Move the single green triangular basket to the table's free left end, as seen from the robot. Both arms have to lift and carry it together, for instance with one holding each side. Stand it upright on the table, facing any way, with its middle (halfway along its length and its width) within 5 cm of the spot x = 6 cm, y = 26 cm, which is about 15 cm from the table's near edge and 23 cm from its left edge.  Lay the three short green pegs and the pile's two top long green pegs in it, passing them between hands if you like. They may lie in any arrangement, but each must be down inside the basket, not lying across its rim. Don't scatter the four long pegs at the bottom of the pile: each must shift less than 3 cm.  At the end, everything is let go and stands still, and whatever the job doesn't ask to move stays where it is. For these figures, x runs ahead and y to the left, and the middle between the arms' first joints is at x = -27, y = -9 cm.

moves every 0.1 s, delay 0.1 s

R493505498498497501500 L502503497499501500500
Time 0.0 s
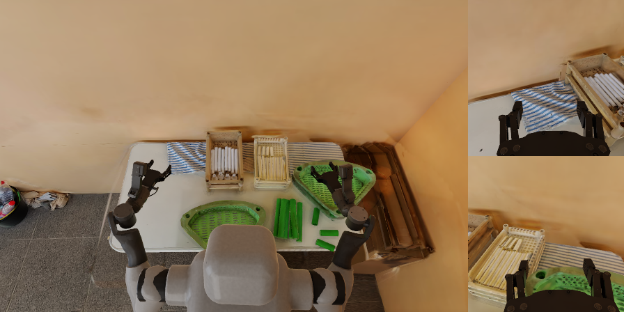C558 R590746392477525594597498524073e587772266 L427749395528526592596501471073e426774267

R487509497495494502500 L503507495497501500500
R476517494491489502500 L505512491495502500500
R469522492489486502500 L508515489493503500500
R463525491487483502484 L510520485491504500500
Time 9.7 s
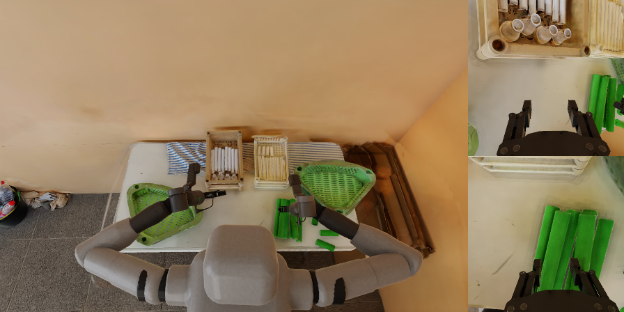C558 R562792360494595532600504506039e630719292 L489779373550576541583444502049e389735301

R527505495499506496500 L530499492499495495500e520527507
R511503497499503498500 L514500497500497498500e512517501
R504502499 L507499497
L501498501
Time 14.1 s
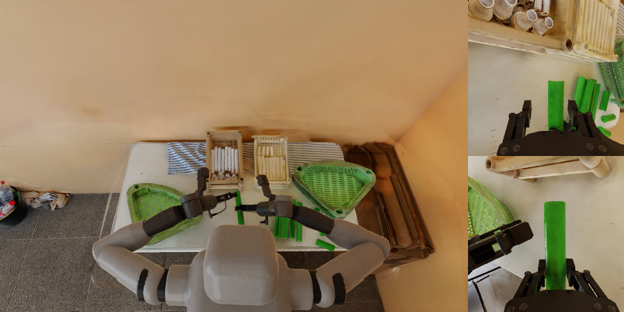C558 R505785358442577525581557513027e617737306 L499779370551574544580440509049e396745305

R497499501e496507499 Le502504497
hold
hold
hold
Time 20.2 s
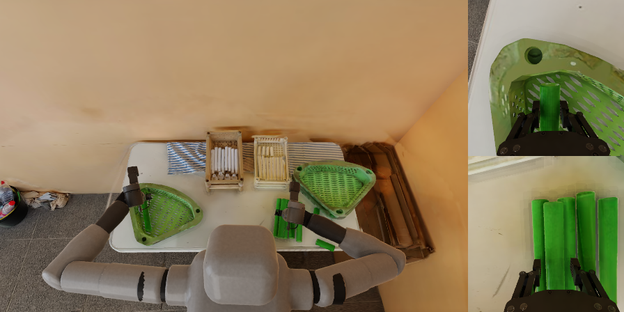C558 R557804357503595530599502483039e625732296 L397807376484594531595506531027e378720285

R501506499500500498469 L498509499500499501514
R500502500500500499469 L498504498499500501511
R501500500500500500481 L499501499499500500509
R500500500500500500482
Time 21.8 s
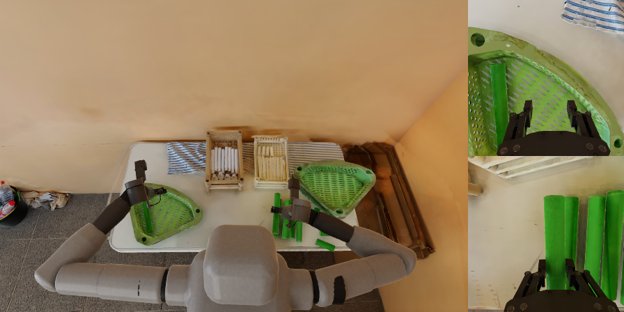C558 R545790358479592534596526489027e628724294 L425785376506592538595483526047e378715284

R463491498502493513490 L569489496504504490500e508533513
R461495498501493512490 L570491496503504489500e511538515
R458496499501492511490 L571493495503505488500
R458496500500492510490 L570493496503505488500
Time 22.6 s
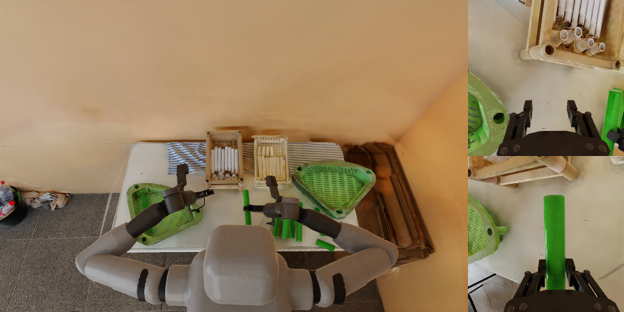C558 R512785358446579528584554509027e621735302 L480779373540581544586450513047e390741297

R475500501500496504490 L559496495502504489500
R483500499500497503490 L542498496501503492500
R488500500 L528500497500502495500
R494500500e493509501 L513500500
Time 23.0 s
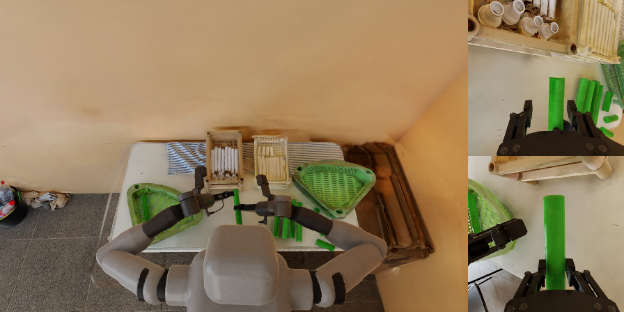C558 R504785358442577526581557512027e616739306 L499778371551575543580441509047e398750302

R498500500e496507499 L505500499
hold
hold
hold
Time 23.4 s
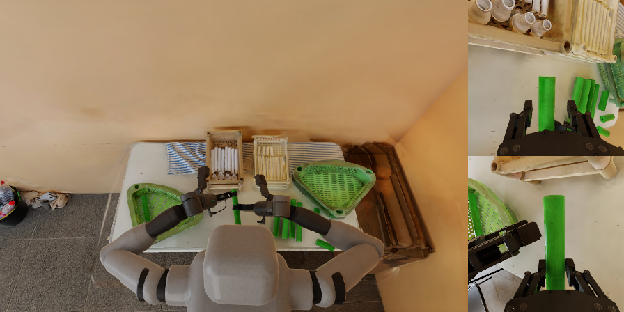C558 R504785358442577526581557512027e615741306 L500778371551574543579440509047e400751303

L505509501
L510518501501501500500
L512520499
L510518498
L506509499500500500461
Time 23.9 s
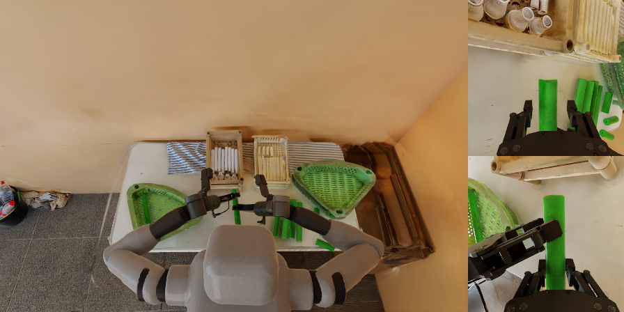C558 R504785358442577526581557512027e615741306 L503783372552574544580440507047e402753303

L502504498500500500461
L500501498499500500473
L501501498499501499483
L501500498500501499483
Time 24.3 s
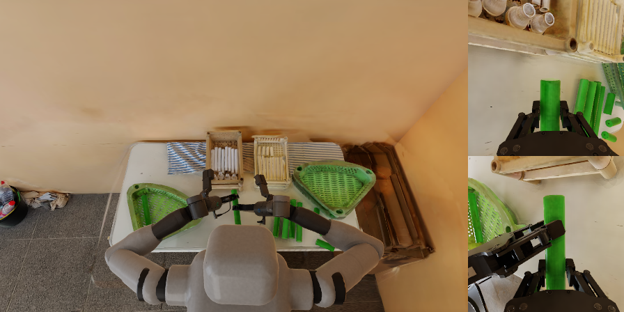C558 R504785358442577526581557512027e615741306 L504785372551574544580440508026e403754303

L501500499500500500483
R499500500500499500518
R500500501500499500518
R500500500500500500515
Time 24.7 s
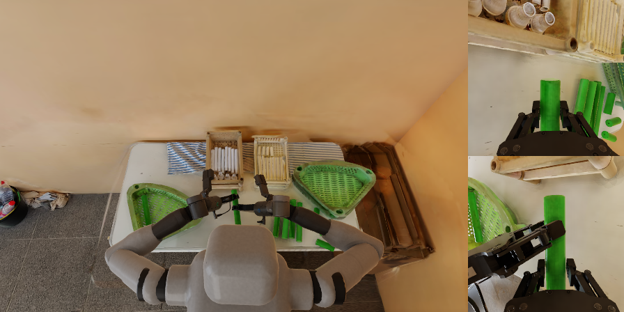C558 R504785358442577526581557513035e615741306 L504785372551574544580440508026e403754303

hold
hold
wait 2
R506494500499497501500 L491501500
R512489501499494503500 L482502500
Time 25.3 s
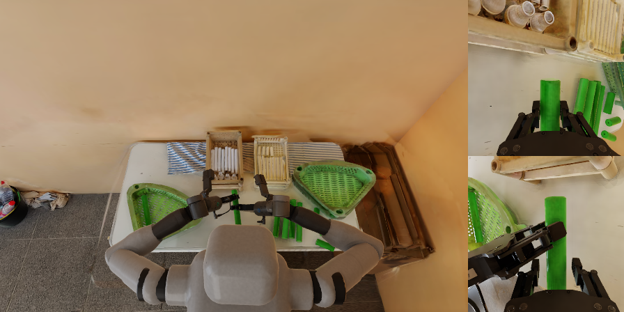C558 R504785358441577525581558513044e616740305 L504785371552574544580440507027e402753302

R531485506501494502500e519485481 L462505501500499503490
R546486505501495500500e525479473 L450505501499498506490
R557494504502502496500 L439504503498497509490
R563501503503508493500 L435502503498497510490
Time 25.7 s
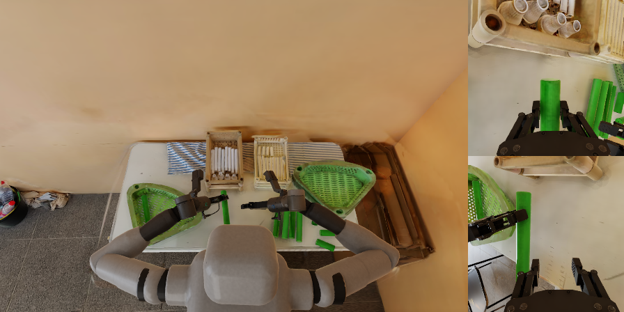C558 R518780358438576521579558520044e624733297 L489786371548577543582444509027e393746296

R564509499503512490500 L432503504499496512490
R564513499503515488500 L432505503498496513490
R561516496502515487500 L434507502497497512490e484471481
R561517496502514486500 L433508504498496511490e486472481
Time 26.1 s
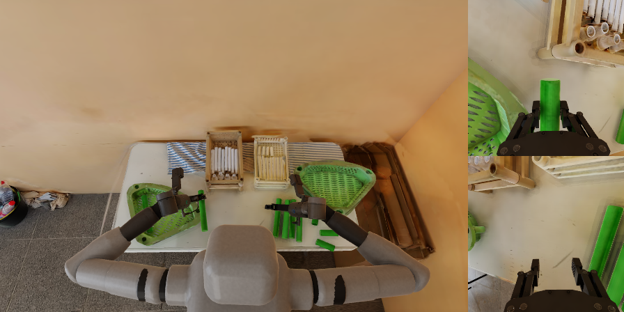C558 R544783359456583534589545506044e632719282 L463788372533584542590458514027e383732289

R561518495500514485500 L433510503497496510490
R561519495499514485500 L433511502497496511490
R561520495499513484500 L432511502497496511490
R561521494499512484500 L433512501496497511490
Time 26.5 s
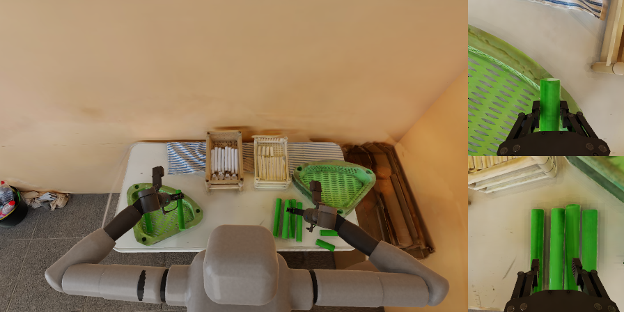C558 R570790358483589542596525487044e634708274 L438792374520589540594471519027e378720283

R554519494498510485500 L438511501497497510490
R549517494497509486500 L446510501498497508490
R535513496498506491500 L460508499498497506490
R523509497498503494500 L472506499498498504490
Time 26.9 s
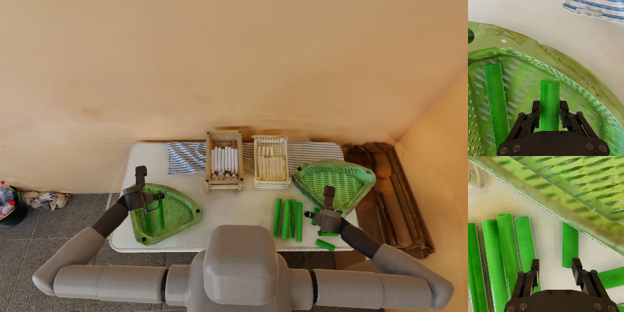C558 R591797355507591540596504474044e634705272 L416796375507592538596483523027e377712281

R512505498499502497500 L486503499
R503502499 L493501499
L497501499
L497501499
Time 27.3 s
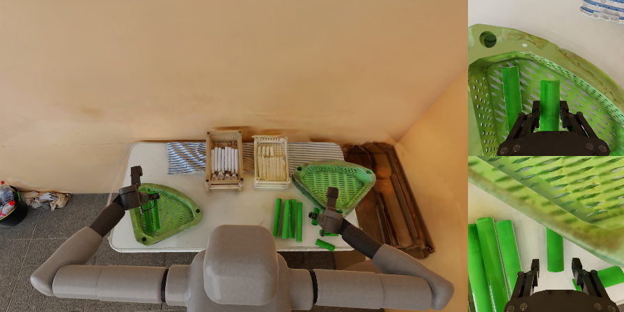C558 R596799355512591539596500471044e634705272 L411797375505593537596485524027e377711280

L497501499
L497500500
L497500500
L497500500
L498500500
L498500500
L498500500
L498500500
L498500500
R501508500 L496507499498498505490
R501515500 L494514498497496509490
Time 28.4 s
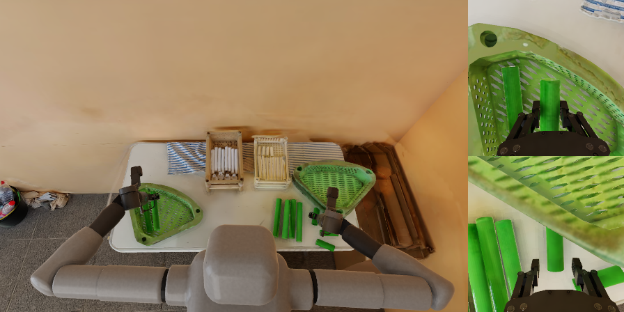C558 R596800355511591539596500471044e634706272 L409798374500594535596490526027e377714281

R501522499 L501522499498497507490
R500525499 L501528499498498507490
R500520498 L501524498498499504490
R501514498 L503516500
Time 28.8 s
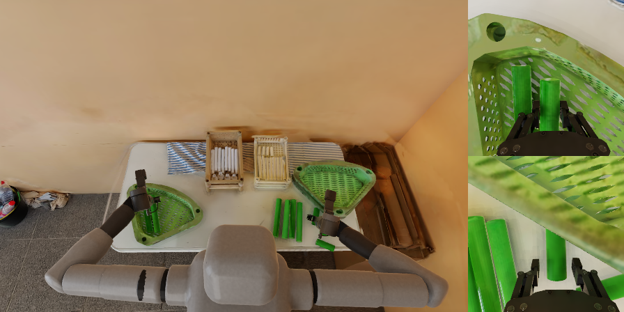C558 R595809355511591539596500471044e634710274 L409808373490594532596500529027e379723283

R501506500500499500464 L500507501500499500514
R501502500500499500464 L501503499500499499511
R501500500500500499477 L500501500500500500509
R501500500500500499483
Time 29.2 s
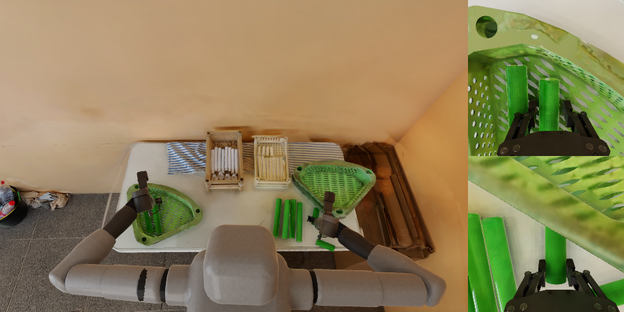C558 R596810355512591539596500472026e634711274 L409809374490594533595500530036e380725284

R500500500500500500483
R500500500500500500483
hold
R494494494500497503490 L501489501501500498500
R488487488501495506490 L502478502501500496500
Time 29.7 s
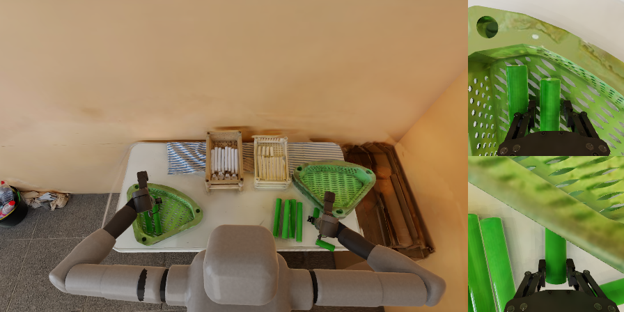C558 R595809354509591540596502473026e634708273 L409809373491594532595499530037e379723283

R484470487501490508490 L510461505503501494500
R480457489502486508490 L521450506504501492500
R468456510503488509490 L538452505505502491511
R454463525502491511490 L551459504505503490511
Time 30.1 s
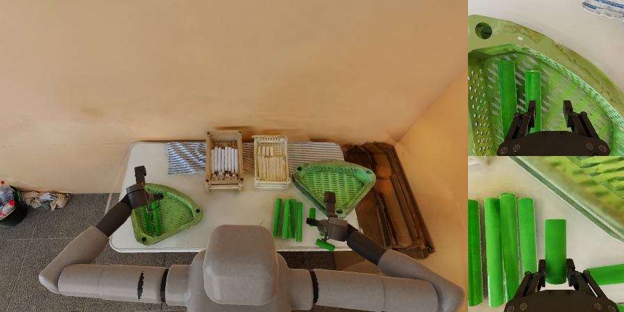C558 R587798350494591541598513487020e634699268 L416794374501594535595488529039e378718283

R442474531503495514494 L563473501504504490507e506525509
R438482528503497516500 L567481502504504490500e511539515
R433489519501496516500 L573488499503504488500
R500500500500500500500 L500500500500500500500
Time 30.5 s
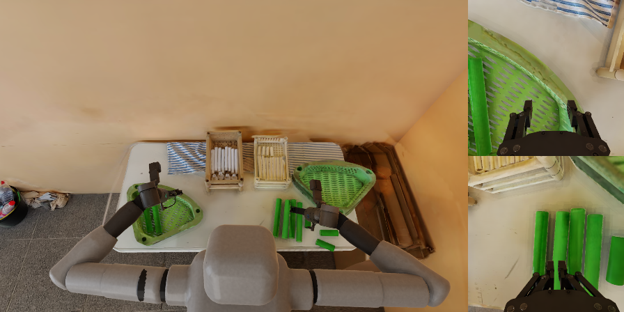C558 R563789360472586542594533494007e634709274 L440785374515591539594474524047e380725285

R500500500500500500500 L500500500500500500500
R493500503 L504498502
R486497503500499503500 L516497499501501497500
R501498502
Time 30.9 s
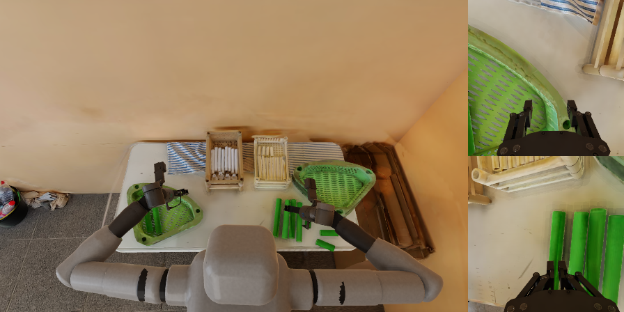C558 R559789361469586541593536495007e634713277 L444784374517590539593472524047e381729287

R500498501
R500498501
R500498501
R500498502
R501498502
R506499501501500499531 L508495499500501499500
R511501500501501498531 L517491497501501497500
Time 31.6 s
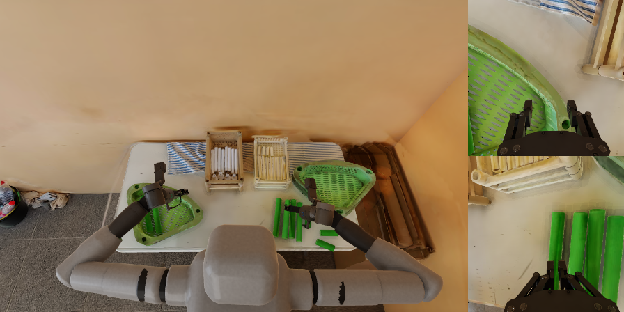C558 R560789361469586541593536495012e634712276 L444784374517590539593472524047e382729287

R520504498500503495518 L538489495502502493500
R525506496500504494500 L553491491502503491500
R532508495500504492500 L565493488503504489500
R537511494499505491500 L569495488503504488500e517526517
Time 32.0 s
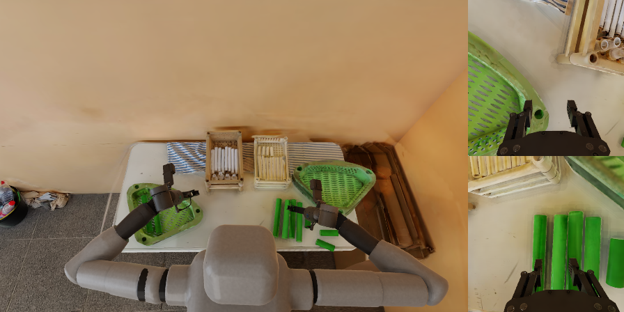C558 R568790360477587543595529491036e634708274 L460780371526587542590463521047e385735290

R538513494499505491500 L571497486502504488500e521527519
R538514494499505491500 L570497486502505488500
R531513495499504493500 L566498486502505489500
R525511496499504494500 L560499487502504490500
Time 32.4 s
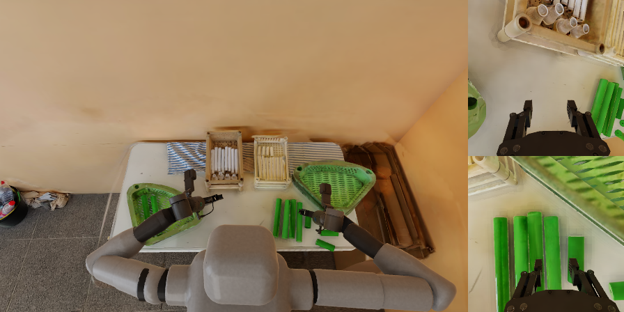C558 R583795358491590543597517484036e634704271 L487779367542580543584448515047e393746296

R518508497499503496500 L544499490501503492500
R513506498 L530500492500502495500e510506511
R507503499 L514501496e503499508
R504501499 L505500499
